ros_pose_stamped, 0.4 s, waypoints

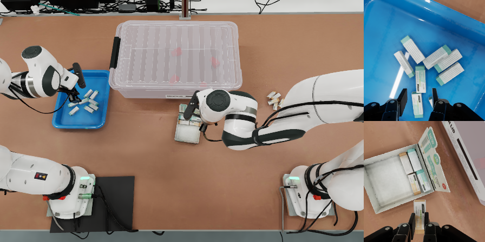R 260 -82 114, 19 0 -98, 88 -45 17, 18. L 407 554 64, -1 -1 -100, -92 -39 1, 42. Camera -82 21 1040, 35 1 -94, 0 -100 -1
right_pose: {position: {x: 0.2598, y: -0.0823, z: 0.1137}, orientation: {x: 0.848, y: 0.522, z: 0.079, w: 0.051}}
right_gripper: {position: 0.0178}
left_pose: {position: {x: 0.4067, y: 0.5537, z: 0.0645}, orientation: {x: 0.834, y: -0.552, z: -0.003, w: 0.005}}
left_gripper: {position: 0.0420}

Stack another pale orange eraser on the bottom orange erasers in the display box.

right_pose: {position: {x: 0.2668, y: -0.0346, z: 0.0903}, orientation: {x: 0.819, y: 0.561, z: 0.094, w: 0.078}}
right_gripper: {position: 0.0000}
left_pose: {position: {x: 0.4067, y: 0.5536, z: 0.0644}, orientation: {x: 0.834, y: -0.552, z: -0.003, w: 0.006}}
